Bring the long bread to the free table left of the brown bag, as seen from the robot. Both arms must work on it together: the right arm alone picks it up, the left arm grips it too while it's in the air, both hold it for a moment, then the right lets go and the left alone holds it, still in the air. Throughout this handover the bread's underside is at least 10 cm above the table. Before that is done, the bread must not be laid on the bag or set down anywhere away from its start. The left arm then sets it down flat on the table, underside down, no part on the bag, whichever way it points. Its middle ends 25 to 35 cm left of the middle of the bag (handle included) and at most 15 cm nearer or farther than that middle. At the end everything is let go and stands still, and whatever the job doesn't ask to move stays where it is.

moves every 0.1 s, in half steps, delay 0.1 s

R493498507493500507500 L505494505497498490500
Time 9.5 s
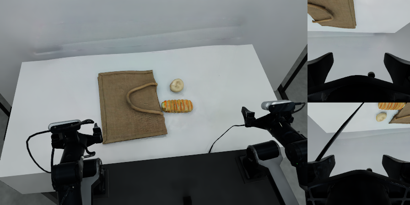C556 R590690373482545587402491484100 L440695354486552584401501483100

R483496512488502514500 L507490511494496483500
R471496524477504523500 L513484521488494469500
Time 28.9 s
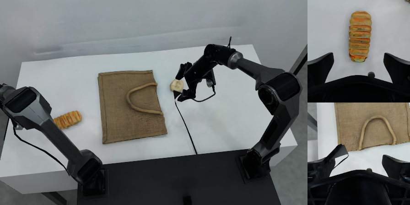C556 R526712408453588500497498600099 L387743393531594517553498415099

hold
hold
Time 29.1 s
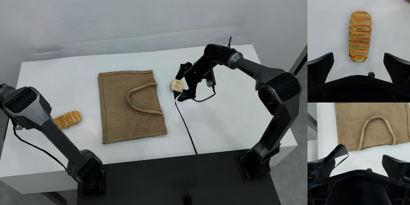C556 R526712408453588500497498600099 L387743393531594517553498415099

hold
hold
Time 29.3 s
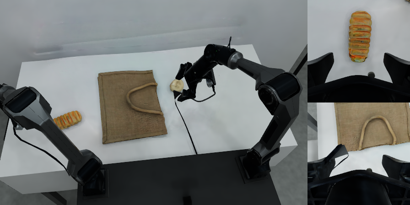C556 R526712408453588500497498600099 L387743393531594517553498415099

hold
hold
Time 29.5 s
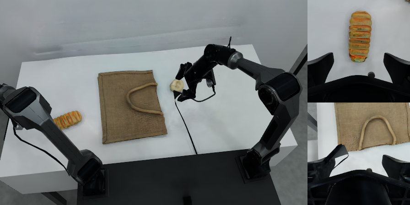C556 R526712408453588500497498600099 L387743393531594517553498415099

done
